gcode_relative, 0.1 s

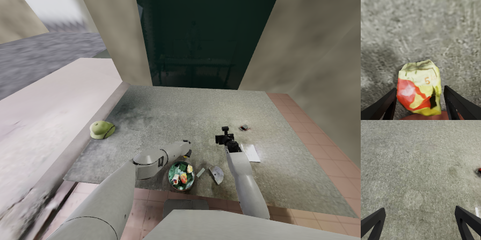R 590 -278 294, 78 -7 -63, 3 -99 15, 89. L 522 20 30, -4 1 -100, -33 -94 1, 59. Base. Camera 158 60 1028, 63 1 -77, 1 -100 0

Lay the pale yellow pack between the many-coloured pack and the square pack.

T1 G91 G1 X0.0 Y0.0 Z0.0 A0.0 B0.0 C0.0 S89.6
T2 G91 G1 X-0.4 Y-4.8 Z6.1 A0.2 B-0.3 C0.1 S66.0
